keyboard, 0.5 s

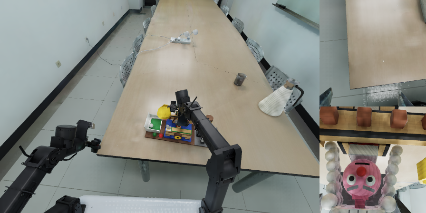R 148 620 563, 12 71 70, -99 1 16, 72. L -314 617 339, 17 73 66, 97 2 -26, 68. Camera 820, 1 74 67, 100 -2 0

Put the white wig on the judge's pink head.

R> d2 f2 s1 x41
